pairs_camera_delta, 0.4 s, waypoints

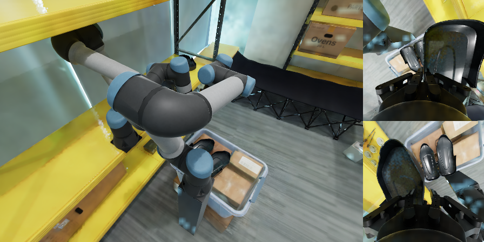R 117 -76 951, -27 69 67, 38 72 -59, 40. L 38 -49 919, 17 68 72, -35 -64 68, 3. Camera 848, 0 -69 -72

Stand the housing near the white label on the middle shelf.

R: position x=+19 y=-50 z=-49 rotation rx=+0.0 ry=+0.1 rz=+0.0 grip=-1 | L: grip=-3
